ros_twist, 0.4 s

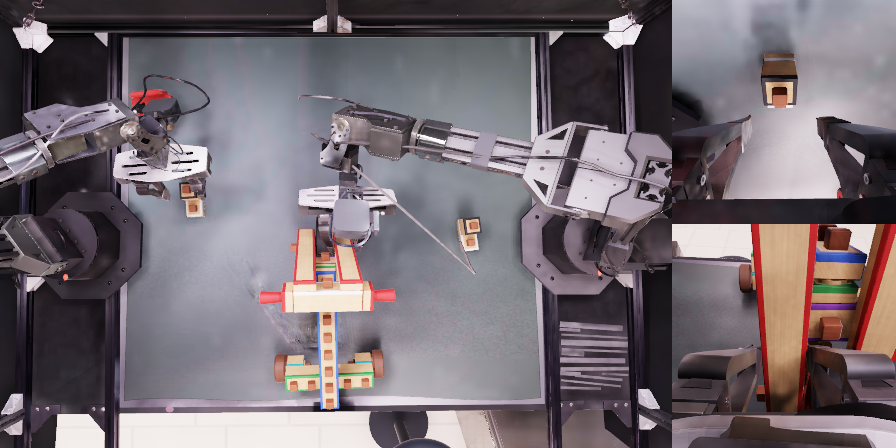R -13 -20 135, -83 3 -56, 0 100 5, 31. L 88 267 79, -36 -4 -93, 6 -100 2, 54. Camera 0 -1 846, 4 -1 -100, -1 -100 1

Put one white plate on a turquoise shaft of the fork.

right_twist: {linear: {x: -0.001, y: 0.000, z: 0.002}, angular: {x: 0.00, y: 0.00, z: 0.00}}
right_gripper: {position: 0.000}
left_twist: {linear: {x: -0.002, y: 0.000, z: -0.036}, angular: {x: 0.00, y: -0.01, z: 0.00}}
left_gripper: {position: 0.054}
